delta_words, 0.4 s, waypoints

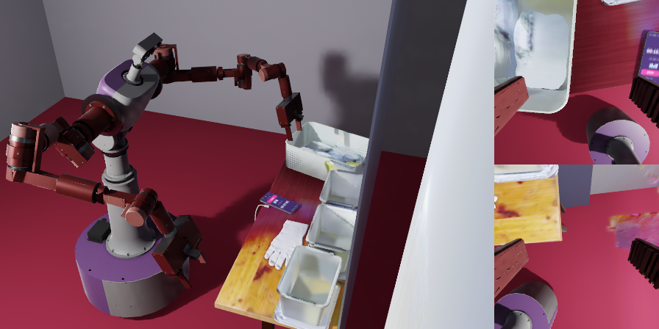R -157 1095 1026, 38 92 -6, -38 9 -92, 92. L 210 1095 1850, 22 97 -13, -47 -1 -88, 92. Base. Head 0 36. Camera 1311, 0 56 83, 100 0 0

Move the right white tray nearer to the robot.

R tipaway 0 L right 0 tipaway 0 B519504501
